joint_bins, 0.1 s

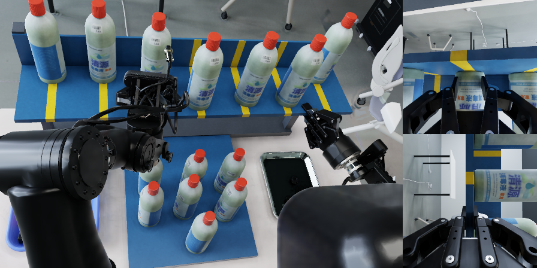R joints 41 -58 23 92 -10 -7 26, 520 -246 324, 92 40 0, 0 0 100, 14. L joints -132 16 51 -98 15 18 21, 541 143 354, 86 -10 -51, 11 99 -1, 42. Camera -7 193 994, 54 -20 -82, -10 -98 17

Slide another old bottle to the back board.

128 128 128 128 128 128 128 0 131 127 128 135 128 124 126 121
